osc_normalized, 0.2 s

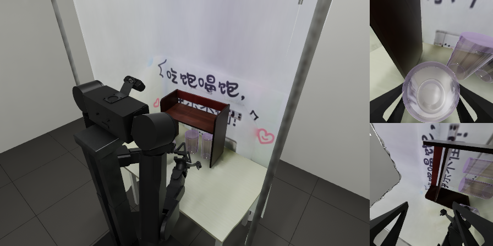R 299 -100 256, 85 41 33, 37 -1 -93, 90. L 422 137 87, 91 19 -37, 24 -97 9, 79. Camera -409 -674 1050, 64 52 -56, 63 -77 0

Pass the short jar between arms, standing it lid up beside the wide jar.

[0.000, 0.000, 0.000, 0.000, 0.000, 0.000, -0.82, 0.119, 0.034, -0.002, 0.041, 0.007, 0.020, 0.25]
